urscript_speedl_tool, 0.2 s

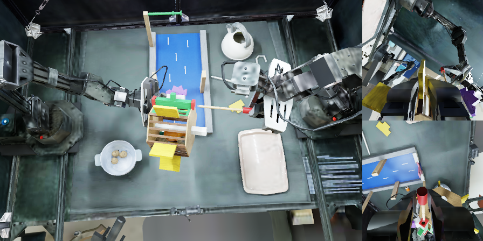R 160 609 227, -35 93 6, -21 -2 -98, 13. L -13 738 274, 97 -10 -22, 5 -81 59, 6. Camera 970, -1 95 32, 100 1 0

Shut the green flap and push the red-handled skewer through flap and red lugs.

speedl(in_tool([-0.020, 0.000, 0.016, 0.00, 0.00, 0.00]), a=5) # right
rq_move(217) # right
speedl(in_tool([0.000, 0.000, 0.000, 0.00, 0.00, 0.00]), a=5) # left
rq_move(255) # left
